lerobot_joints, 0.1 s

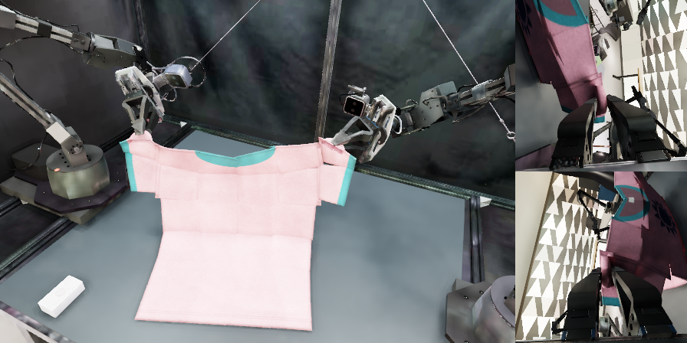R joints -53 16 21 77 99 -54, 134 -106 233, -78 62 -5, 19 17 -97, 11. L joints 63 -29 55 -56 97 51, 14 258 225, -67 -62 -41, -50 -4 87, 11. Camera -472 -222 588, 74 34 -57, 43 -90 2
{"right_j1.pos": -53.3, "right_j2.pos": 16.1, "right_j3.pos": 21.5, "right_j4.pos": 77.3, "right_j5.pos": 98.8, "right_j6.pos": -54.3, "right_grip.pos": 21, "left_j1.pos": 63.1, "left_j2.pos": -29.0, "left_j3.pos": 54.7, "left_j4.pos": -56.4, "left_j5.pos": 96.7, "left_j6.pos": 51.3, "left_grip.pos": 21}

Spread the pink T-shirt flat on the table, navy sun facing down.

{"right_j1.pos": -54.0, "right_j2.pos": 17.9, "right_j3.pos": 21.4, "right_j4.pos": 78.4, "right_j5.pos": 97.9, "right_j6.pos": -53.3, "right_grip.pos": 0, "left_j1.pos": 64.8, "left_j2.pos": -25.7, "left_j3.pos": 56.3, "left_j4.pos": -56.7, "left_j5.pos": 97.3, "left_j6.pos": 55.6, "left_grip.pos": 0}
